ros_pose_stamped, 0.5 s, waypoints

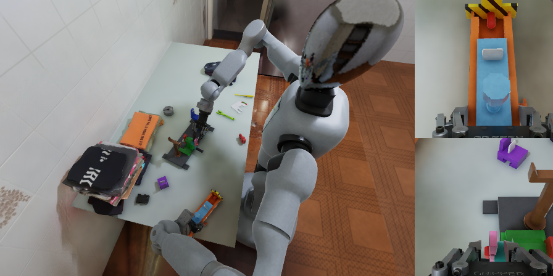R 424 -2 123, 7 60 -80, 99 -12 -1, 27. L 257 363 38, -15 -48 -87, -95 31 0, 60. Camera 134 540 1041, 21 -53 -82, -93 -38 0
right_pose: {position: {x: 0.4242, y: -0.0021, z: 0.1230}, orientation: {x: -0.712, y: -0.627, z: -0.235, w: 0.211}}
right_gripper: {position: 0.0273}
left_pose: {position: {x: 0.2574, y: 0.3627, z: 0.0382}, orientation: {x: 0.568, y: -0.782, z: 0.153, w: 0.208}}
left_gripper: {position: 0.0599}

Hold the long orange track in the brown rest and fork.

right_pose: {position: {x: 0.4208, y: -0.0265, z: 0.1570}, orientation: {x: -0.712, y: -0.627, z: -0.234, w: 0.212}}
right_gripper: {position: 0.0285}
left_pose: {position: {x: 0.2596, y: 0.3585, z: 0.0798}, orientation: {x: 0.566, y: -0.781, z: 0.156, w: 0.214}}
left_gripper: {position: 0.0194}
